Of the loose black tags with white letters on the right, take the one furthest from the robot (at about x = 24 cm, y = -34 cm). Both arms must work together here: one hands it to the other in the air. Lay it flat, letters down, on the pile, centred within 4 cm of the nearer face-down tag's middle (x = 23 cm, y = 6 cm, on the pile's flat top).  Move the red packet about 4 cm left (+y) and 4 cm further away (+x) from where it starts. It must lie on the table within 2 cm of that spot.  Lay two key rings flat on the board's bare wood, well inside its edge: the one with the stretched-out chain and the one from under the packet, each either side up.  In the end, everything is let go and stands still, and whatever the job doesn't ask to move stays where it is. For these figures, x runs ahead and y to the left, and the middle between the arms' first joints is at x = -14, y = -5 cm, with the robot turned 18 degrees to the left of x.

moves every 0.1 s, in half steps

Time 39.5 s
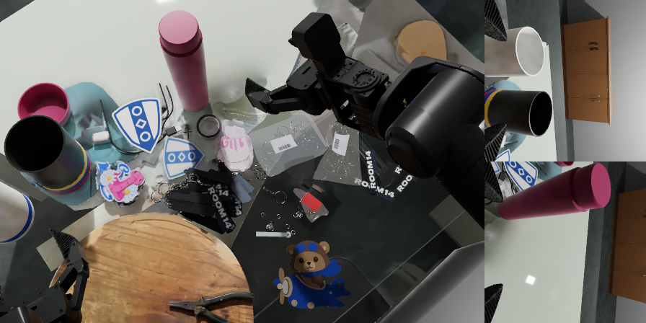C573 R507695352445560558571497570095e601652256 L413697279452528583587501550095e495652159

R525518495494496491461
R550534491486492481461
R556532497487492479466
R552526499489490480481e533482544
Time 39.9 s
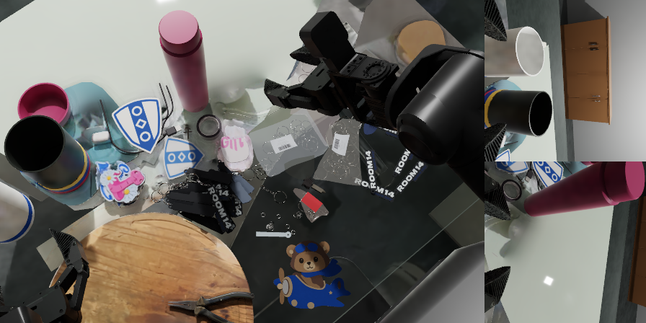C573 R515701350449570551568495573060e604651260 L413697279452528583587501550095e495652159

R557532495486488481495e535480548
R556530500489492480500
R556532500489492480500
R555536494486490478500
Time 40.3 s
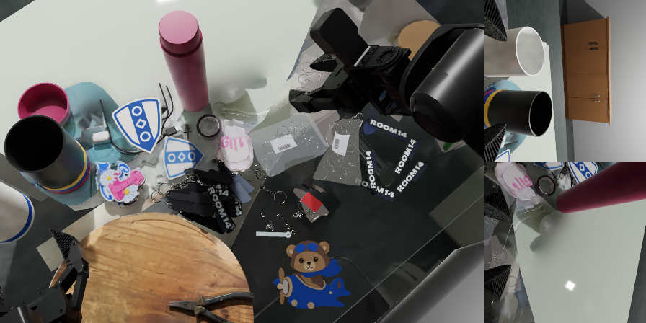C573 R527709347458582539561494579056e610646269 L413697279452528583587501550095e495652159

R556534497487490479500
R549530495488490482500
R558536493486490478500
R552534494487490479500
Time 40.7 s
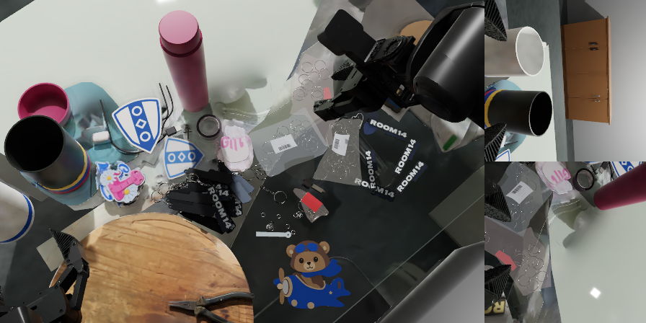C573 R538717345468591527554494584056e613642277 L413697279452528583587501550095e495652159

R553532497487490479500
R558538493486490478500
R554534498489492480500e512466550
R554536498487490479500e508464552
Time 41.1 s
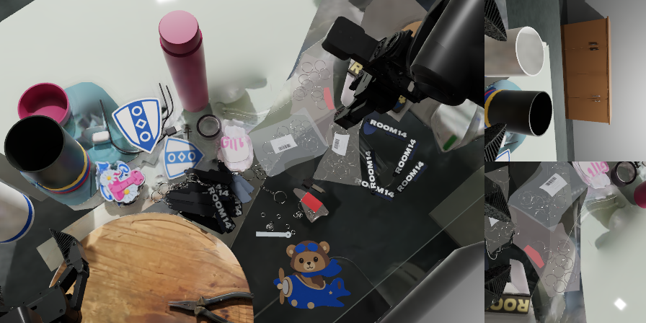C573 R549725343479597515548496588056e615637286 L413697279452528583587501550095e495652159

R557536502487490479500
R548532504489492480500
R528518505493494488500
R522516507496494492500
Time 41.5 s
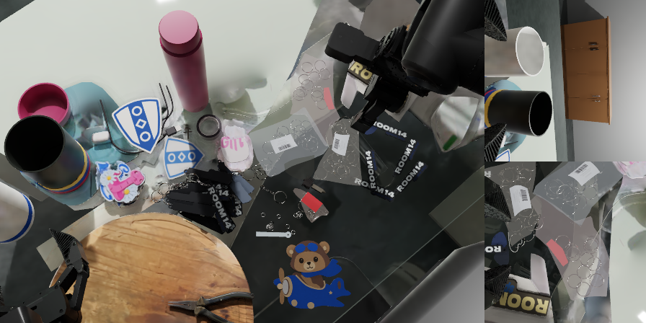C573 R557731342489599507542498591056e614633293 L413697279452528583587501550095e495652159

R523518506494496491500
R525520502495496489500
R517514504497496491500
R514512505497496493500
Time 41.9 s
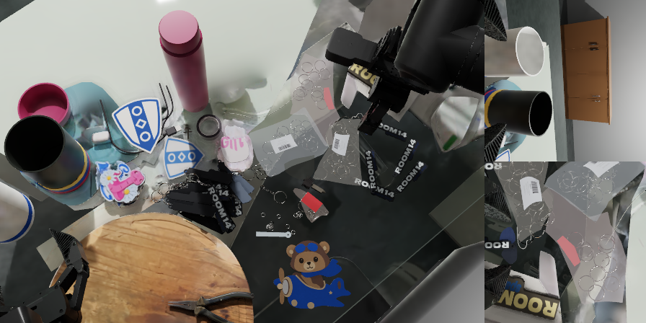C573 R561735342496600503540499592056e612631296 L413697279452528583587501550095e495652159

R511508505498498496500e495486518
R511508505498498496500e495486518
R513506506497498493500
R511508505498498496500
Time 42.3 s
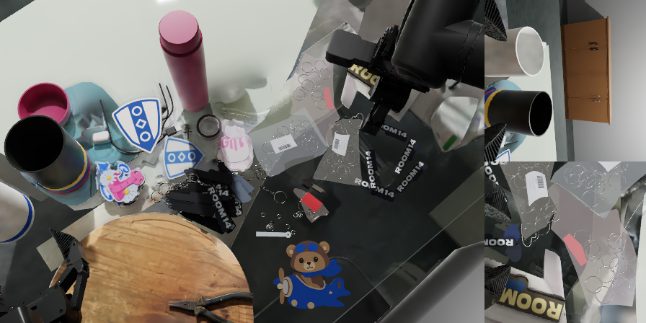C573 R563737342499600500538500592056e611630299 L413697279452528583587501550095e495652159

R507506505
R505504503
R502500501
hold
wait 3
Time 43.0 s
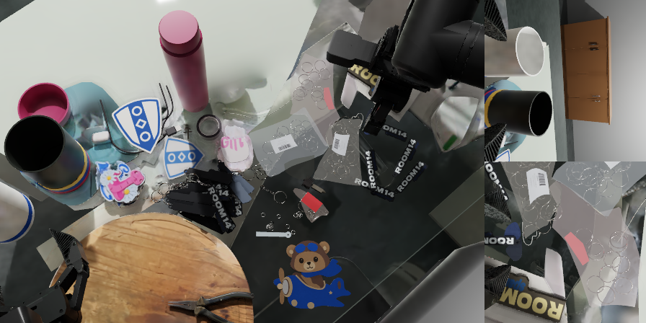C573 R564737342499600500538500593056e611629299 L413697279452528583587501550095e495652159

R504504498499500497467
R508508496499500497467
R506510495498500499474
R505512493500500500490
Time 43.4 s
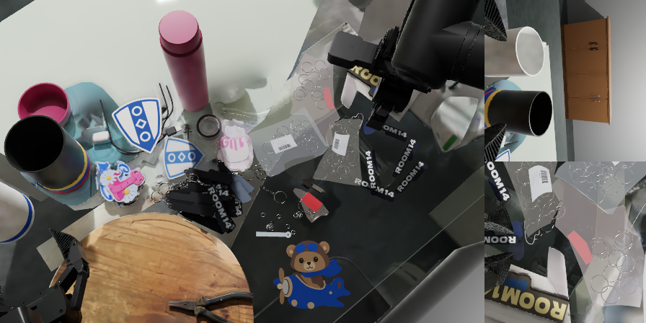C573 R565738342500600500538500592025e611630299 L413697279452528583587501550095e495652159

R507514490
R508514488498502499500
R505514493
R499514497
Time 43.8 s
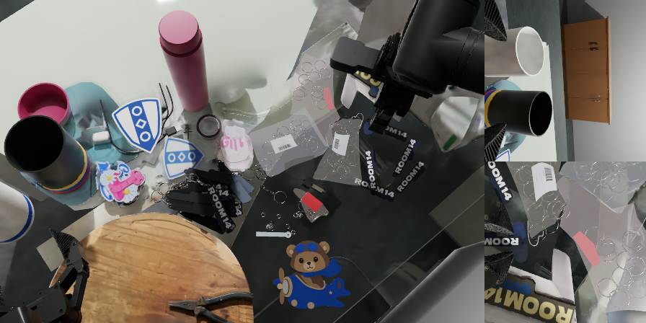C573 R567741341501600500539500592023e611630298 L413697279452528583587501550095e495652159

R498510499
R496506499
R496506499
R496506499e498494506
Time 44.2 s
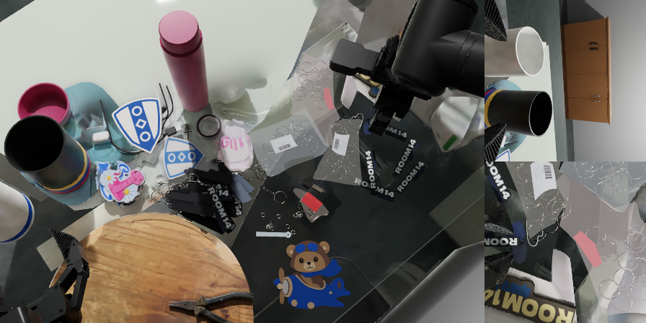C573 R567742340501600499539500592023e610631298 L413697279452528583587501550095e495652159

R496506499e499494509
R499502504
R499502504
hold
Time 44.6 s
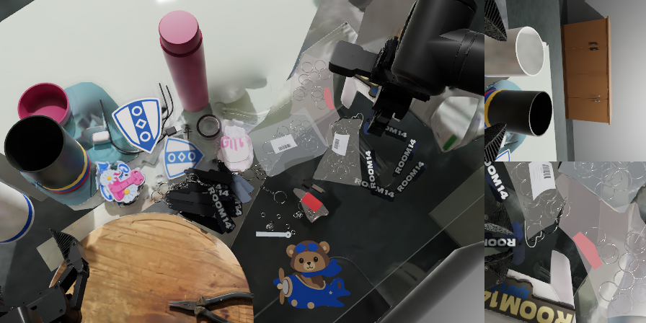C573 R567743340501600500539500592023e610630299 L413697279452528583587501550095e495652159

R499502502
R500500500
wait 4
R500500500500500500483
R500500500500500500483
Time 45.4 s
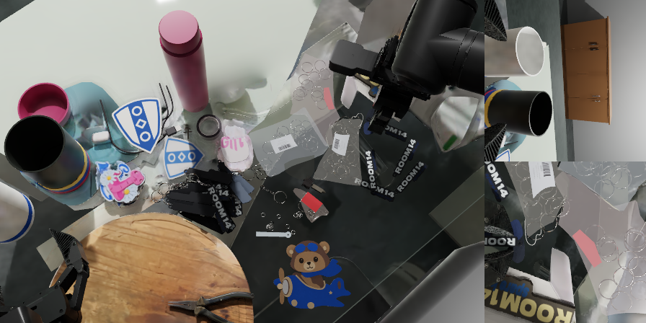C573 R567743341501600500539499592016e610630299 L413697279452528583587501550095e495652159

R499500497500500500488
R499502494497500501494
R499502494497500501494
R499502497500500500494
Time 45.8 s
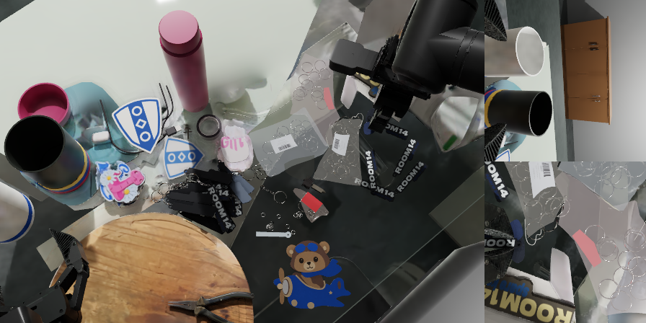C573 R567743341501600500539500592013e610630299 L413697279452528583587501550095e495652159

R499496497
R499490497
R500468500
R502450504
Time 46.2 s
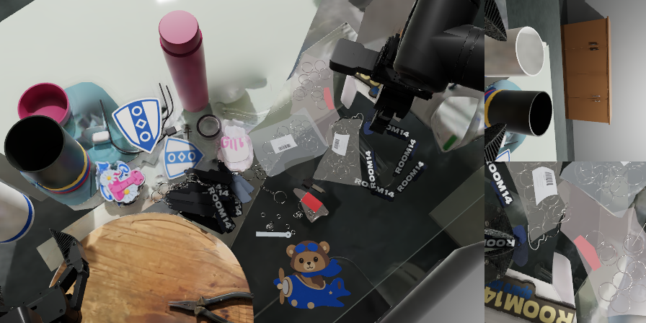C573 R567739340501600499539501592013e611629299 L413697279452528583587501550095e495652159

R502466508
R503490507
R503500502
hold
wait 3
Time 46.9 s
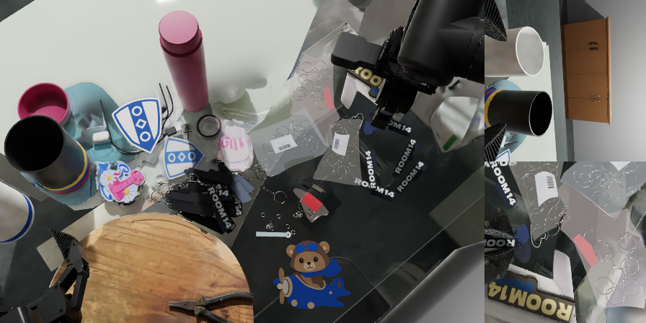C573 R566736340501600500539500592013e613627300 L413697279452528583587501550095e494652158

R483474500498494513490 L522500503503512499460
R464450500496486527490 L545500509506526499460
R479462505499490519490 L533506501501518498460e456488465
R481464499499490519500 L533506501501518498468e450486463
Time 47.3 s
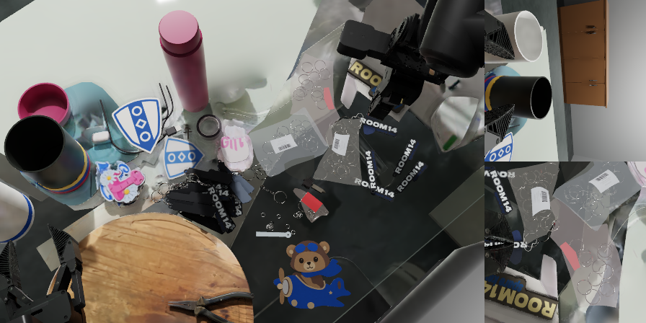C573 R561729340487599498532507595000e619622300 L419696280463525589592499539055e490651154

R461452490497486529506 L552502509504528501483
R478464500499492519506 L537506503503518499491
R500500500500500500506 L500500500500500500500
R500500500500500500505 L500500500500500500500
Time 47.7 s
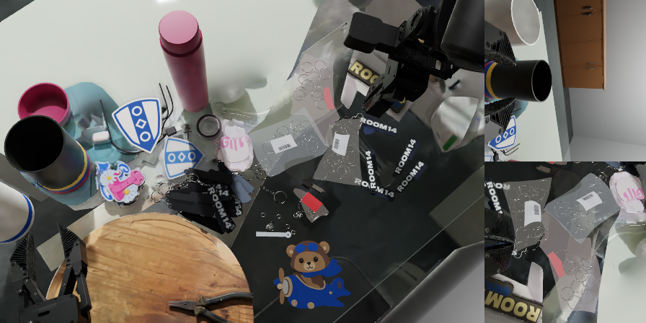C573 R557725340478597496527510596001e623618300 L424696281471524593595499530042e486650152

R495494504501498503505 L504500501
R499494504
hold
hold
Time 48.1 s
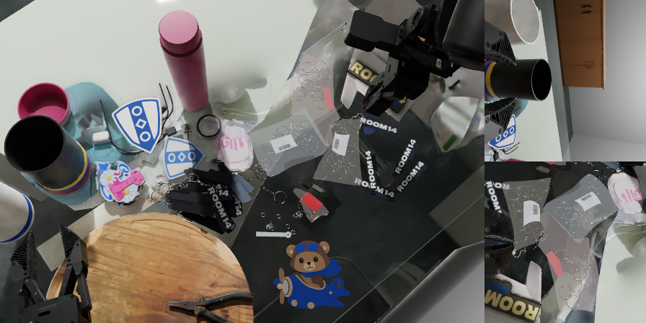C573 R557724341477597496526510596002e624618300 L424696281471524593595499530042e486650152

R519520494501502491540
R541538489502504482540
R542544485501502481540
R520526492502500489526
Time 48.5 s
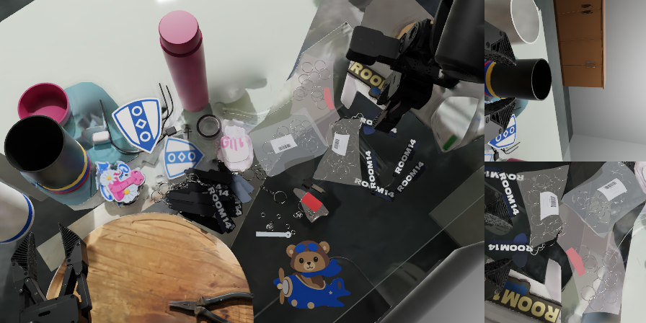C573 R565730339487599498529506596045e622620299 L424696281472524593596499530042e486650152

R515520496501502491515
R521522495501502491507
R519522494501502491500
R516518494501502491500
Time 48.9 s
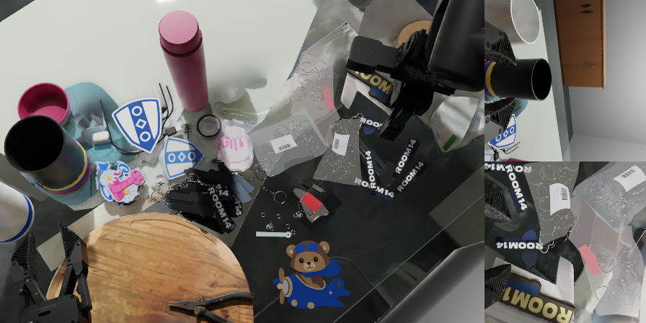C573 R569734338494600499530502595055e621622299 L425696281472524593596499530042e486650152

R511514495502500494500
R507510497501500496500
R508510498
R508512498501502496500
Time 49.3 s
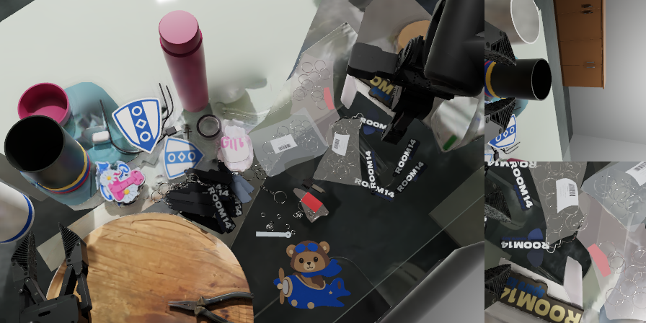C573 R572737338498600500530501595055e620623298 L425696281472524593596499530042e486650152

R508510498
R502508497499500497500
R501504498
hold
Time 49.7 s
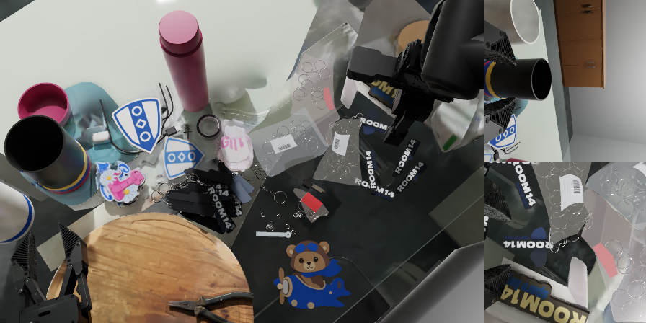C573 R573738337500600500531500595055e619624298 L425696281472524593596499530042e486650152

hold
hold
R496506499501502498460
R497512498501504498460
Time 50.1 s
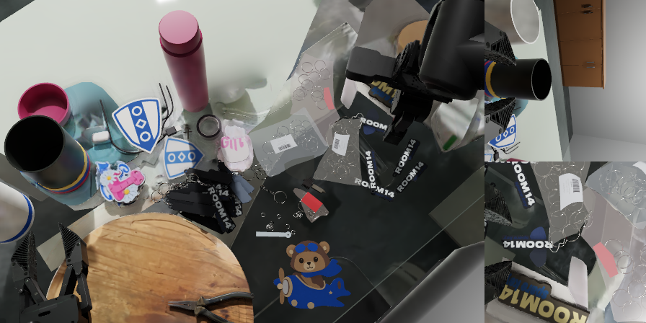C573 R572739337500600500531500595038e619625298 L425696281472524593596499530042e486650152

R497510498500502500460
R500510500500500500478
R500512500500500500490
R498512499
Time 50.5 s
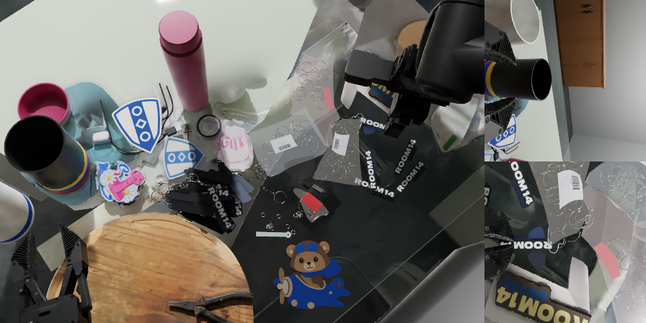C573 R573741337501600500532500595004e618626298 L425696281472524593596499530042e486650152

R497508501
R497504501
R497504501
R497504501
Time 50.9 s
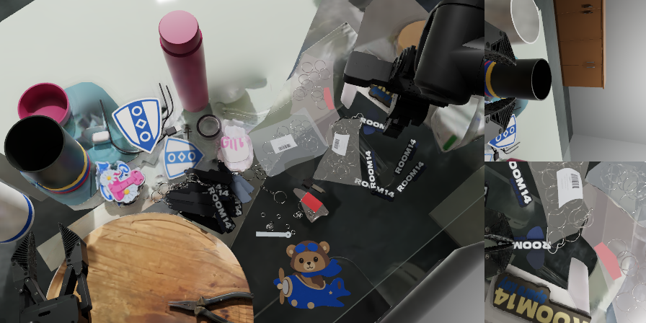C573 R573742337501600500532500595003e617627297 L425696281472524593596499530042e486650152

R497504501
R497504501
hold
R498504499
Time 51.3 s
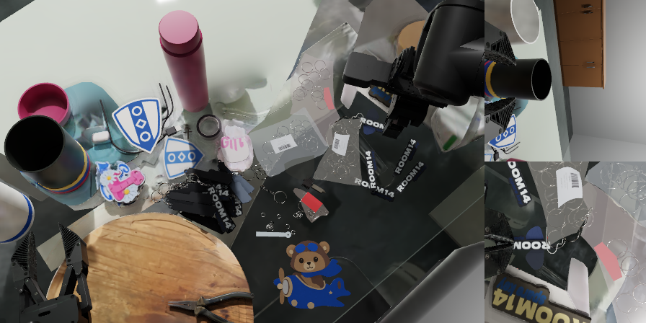C573 R572742337501600500532500595003e617627297 L425696281472524593596499530042e486650152

R498504499
R500500500
hold
R500498500
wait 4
R501502498
hold
R506502495500504500500
R510502492500506500500
R512502486500510500500
R510500482498514499500
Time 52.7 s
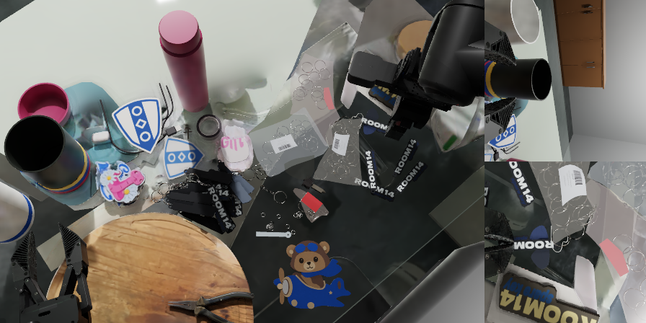C573 R574742336500600501536499593003e618627296 L425696281472524593596499530042e486650152

R506502480498514499500
R501502481500514500500
R500502486500508500500
R499502484499508502500
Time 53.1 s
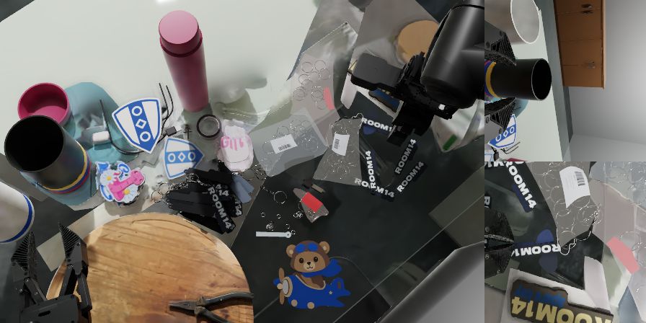C573 R575742333501600500545499589003e619629293 L425696281472524593596499530042e486650152

R499502484500510500500
R499502487500508500500
R496498492499502502506e504494505
R499492497500500500506e505488511
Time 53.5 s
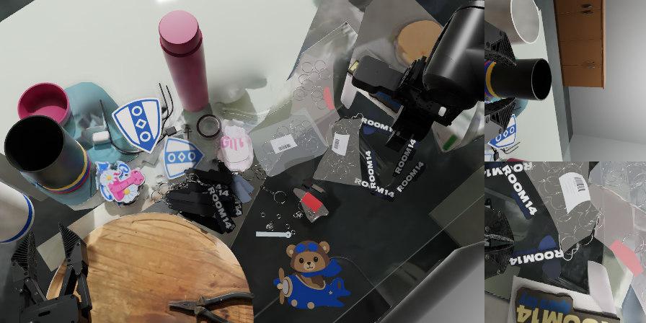C573 R575742330500600500548500587005e620630291 L425696281472524593596499530042e486650152

R503490507501500498527
R499492504500500500525
R498494503500500500518
R498496503500500500507
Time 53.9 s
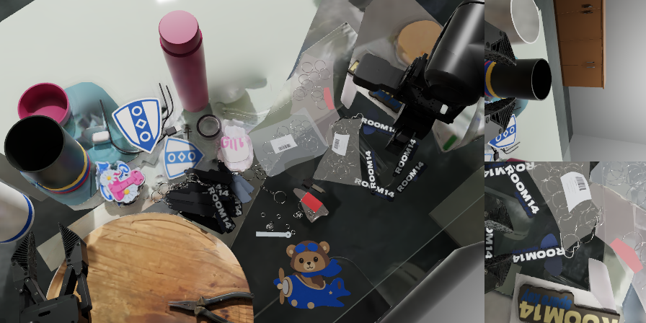C573 R575741331501600500548500588029e620629292 L425696281472524593596499530042e486650152

R498498503
hold
hold
hold
hold
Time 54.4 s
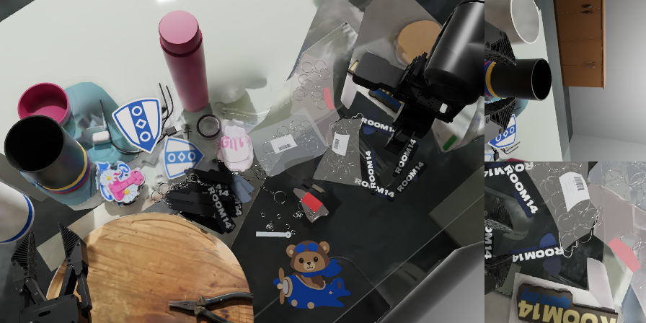C573 R575741331501600500548500588030e620629293 L425696281472524593596499530042e486650152

hold
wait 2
R499500504500494500480
R498500511502488501480
R498500518502486501484
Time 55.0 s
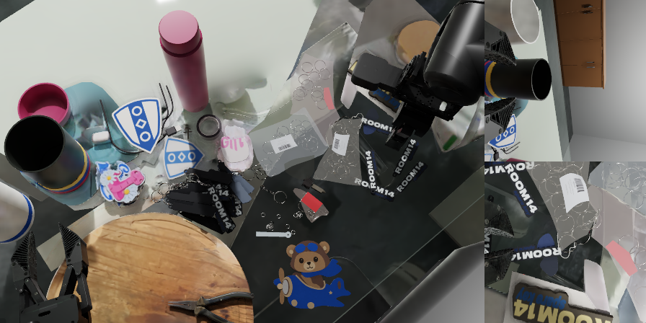C573 R574741332500600500544500590014e620627294 L425696281472524593596499530042e486650152

R499500516500488500494
R499498519501490498494
R498498518503488499500
R496500519502486501500
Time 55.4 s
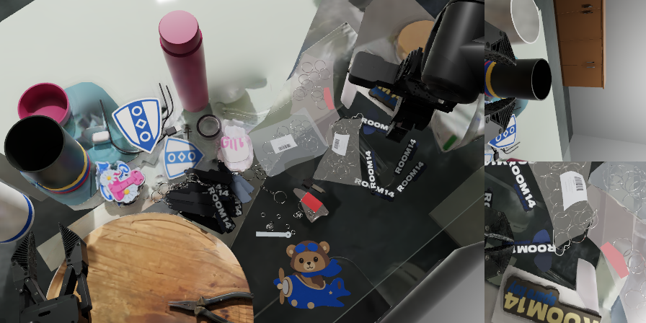C573 R574741335500600500536500593004e619625297 L425696281472524593596499530042e486650152

R499500516502488501500
R499500512
R501504503
R500506500
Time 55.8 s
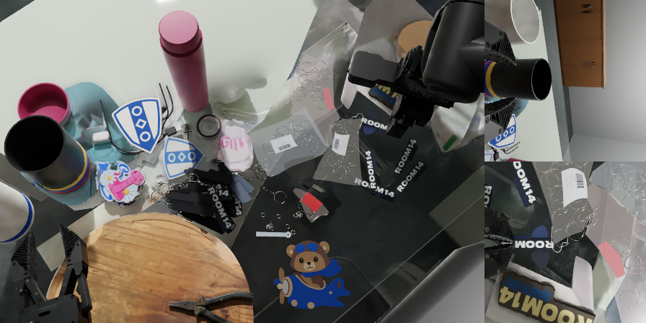C573 R574741337500600501532499595003e619624298 L425696281472524593596499530042e486650152

R500508500
R496506499
R496504499
R496504499
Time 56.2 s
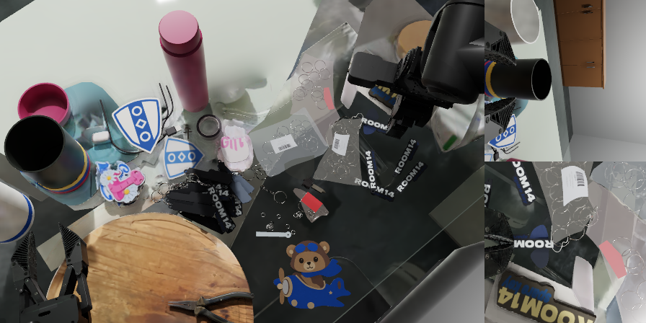C573 R574742337500600501532499595003e619625298 L425696281472524593596499530042e486650152

R498504499
R497504498
R498504499
R498506499
R500500500
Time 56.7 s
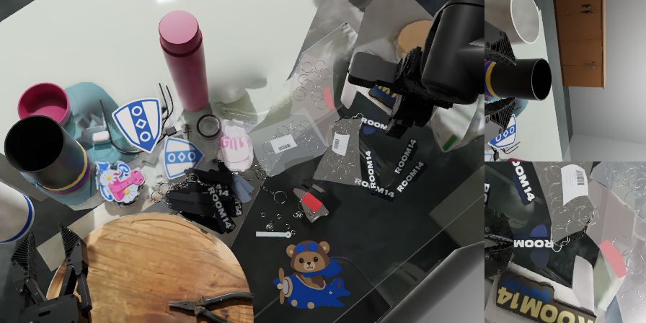C573 R574743337500600501532499595003e619625298 L425696281472524593596499530042e486650152

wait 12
R500504500
R500506500
R499504497500506500500
R498504492500510500500
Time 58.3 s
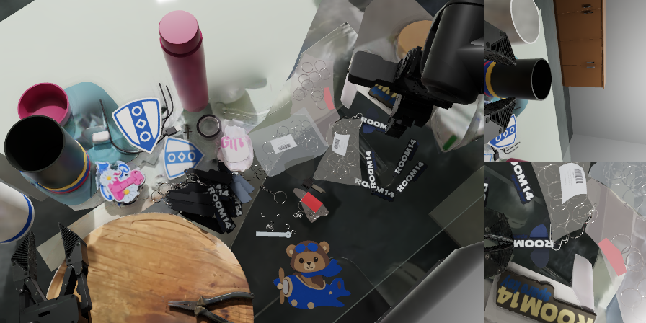C573 R574743337499600501535499594003e618626297 L425696281472524593596499530042e486650152

R499504487500514500500
R497504483498516499500
R497504483497510501500
R496504488
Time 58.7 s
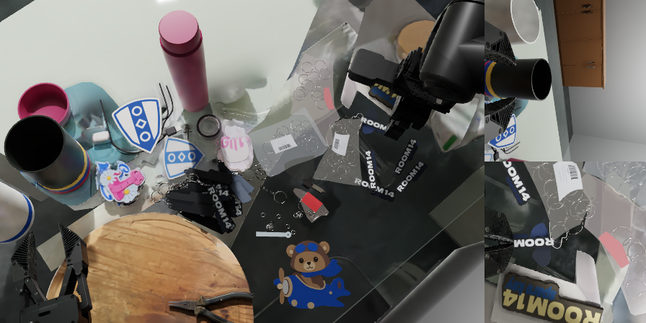C573 R574743336500600502542498591003e618627296 L425696281472524593596499530042e486650152

R500504490
R500504490
R500504490
R500504490
R500504490
R500504490
R500504486497504501500
R501504481497508501500
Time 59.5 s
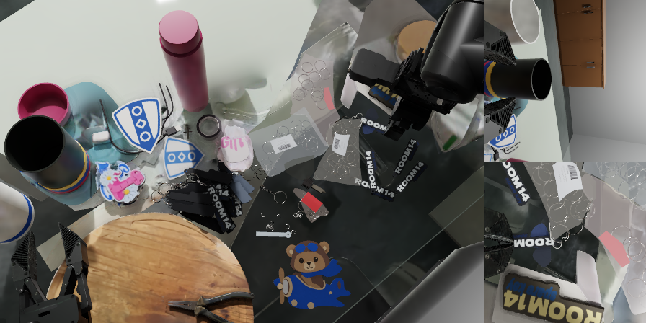C573 R574743336499600502544498590003e619628295 L425696281472524593596499530042e486650152

R502504479498508499500
R502504479498508499500
R503504478497508501500
R503504478497510501500
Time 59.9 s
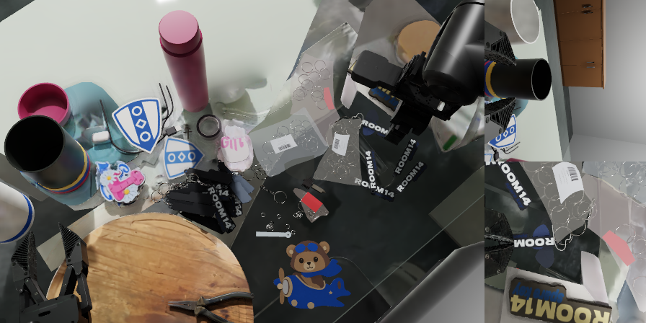C573 R574743334500600502549498587003e619629293 L425696281472524593596499530042e486650152

R503506478496510499500
R502506479497508501500
R501498484497504501505
R501492484497502501505e508490506
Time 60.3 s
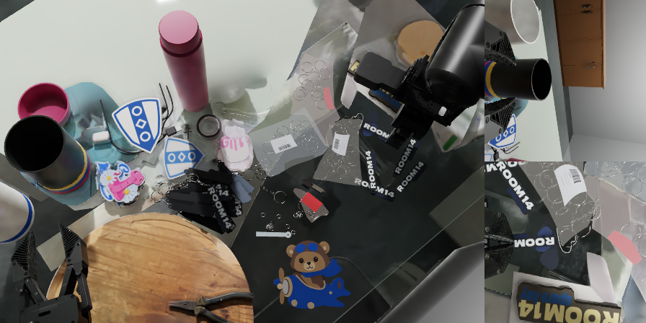C573 R575742331499600501553499585003e620630291 L425696281472524593596499530042e486650152

R499490494498500499528e504486512
R502488511501500498527
R498492511500500500520
R498496506500500500508
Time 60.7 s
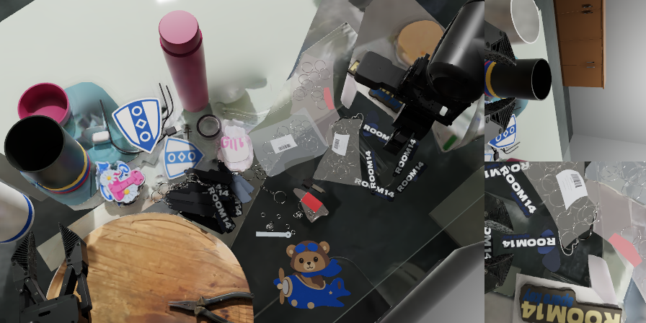C573 R575741331500600501553500585029e620629292 L425696281472524593596499530042e486650152

R499496504
R499498504
R499498504
R498498503
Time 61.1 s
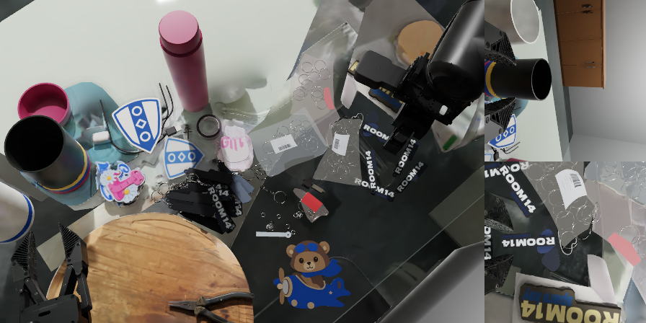C573 R575741331500600501553500585031e620628293 L425696281472524593596499530042e486650152

hold
hold
R494504501500494500500
R490508500499490502500
R491506499499492502500
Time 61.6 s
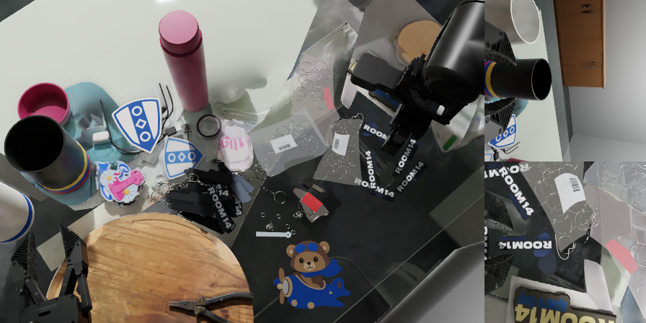C573 R573742331499600500549500587031e620628293 L425696281472524593596499530042e486650152

R499506502
R499508502
R500508500
R497508498
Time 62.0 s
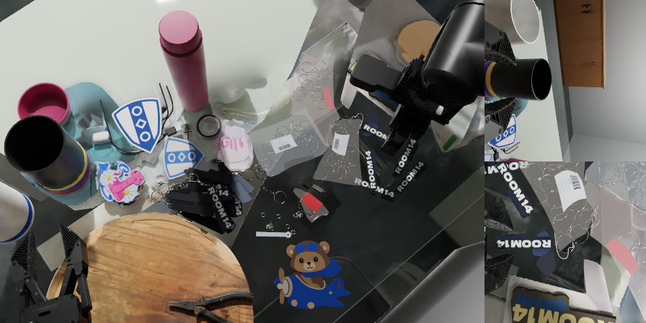C573 R574743331500600500549500587031e619628294 L425696281472524593596499530042e486650152

R498506499
R497504501
R497504501
R497504498
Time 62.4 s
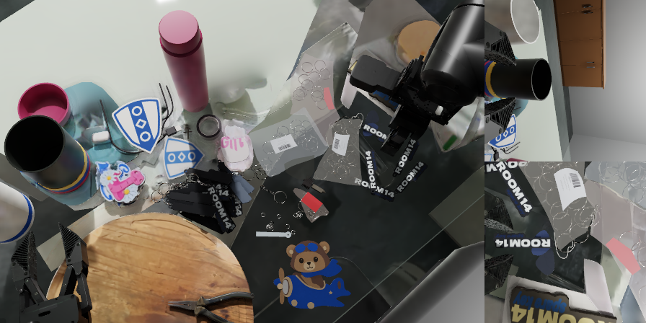C573 R574744331500600500549500587031e619628294 L425696281472524593596499530042e486650152

R497506498e499494509
R497506498e499494509
R500500500
hold
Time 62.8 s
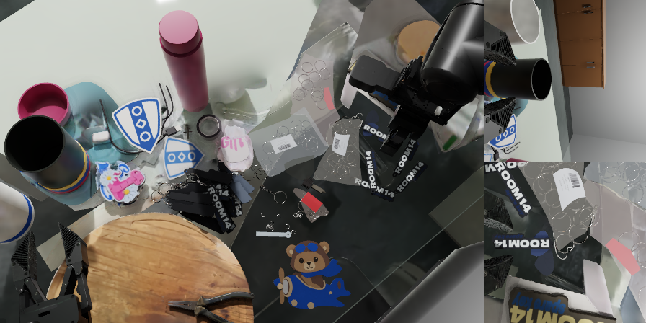C573 R573744331500600500549500587032e619628295 L425696281472524593596499530042e486650152

hold
hold
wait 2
R501502498500500500476
R500500500500500500476
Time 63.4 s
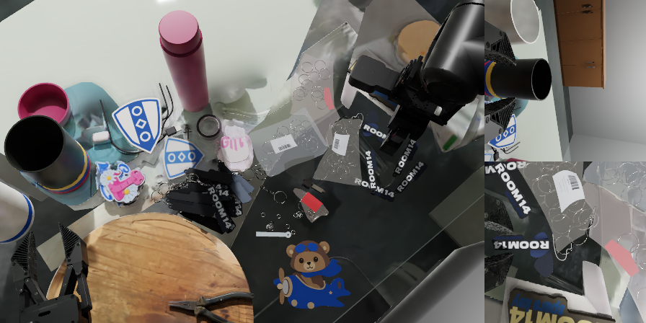C573 R573744331499600500549501587023e619627295 L425696281472524593596499530042e486650152

R502500501500500500482
R504502501501500498490
R504502501501500498490
R504502501501500498490
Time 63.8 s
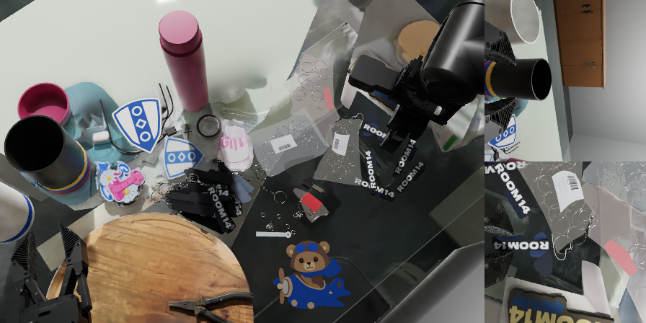C573 R573744331499600500548500587019e619627295 L425696281472524593596499530042e486650152

R506498499
R507494497
R511490495
R509486497
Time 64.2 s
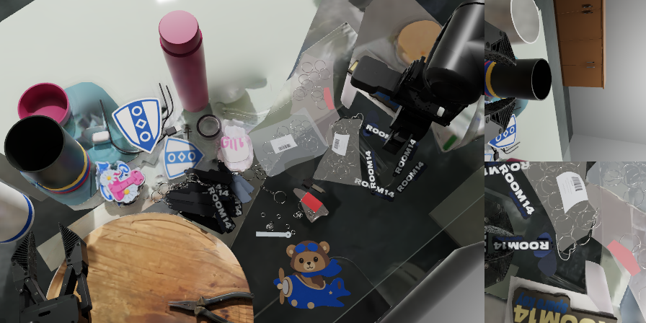C573 R574743331500600500548500588019e620627295 L425696281472524593596499530042e486650152

R508470498
R504454498
R501468503
R501488503
